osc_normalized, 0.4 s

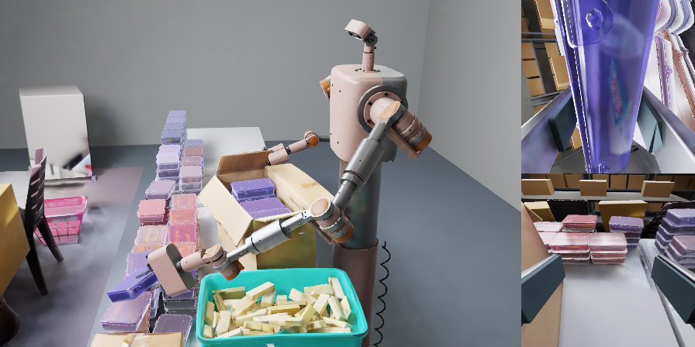R 367 -416 270, 94 1 -35, 1 -100 1, 78. L 770 387 184, 74 -42 -53, -45 28 -85, 40. Camera 563 1774 1029, -10 -93 -34, -99 10 0

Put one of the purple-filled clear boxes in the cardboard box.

[0.000, 0.000, 0.000, 0.000, 0.000, 0.000, -1.00, -0.035, 0.018, 0.243, 0.003, -0.006, -0.010, 0.48]
